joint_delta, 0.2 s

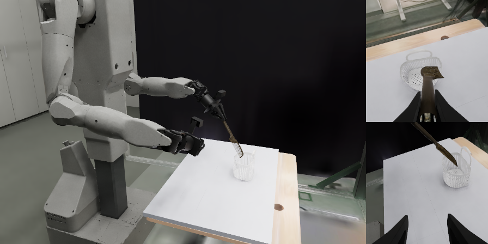R joints -7 -19 5 76 0 -9 73, 566 -166 246, 22 89 -40, 93 -32 -18, 44. L joints -1 6 -13 -97 0 41 8, 616 95 277, 76 -26 -59, -34 -94 -1, 16. Torso joints -205. Base. Camera 844 -1145 715, -31 89 -34, 94 33 0

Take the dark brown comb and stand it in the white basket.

R500500500500500500500501 L483479525494496491453484 B500500500
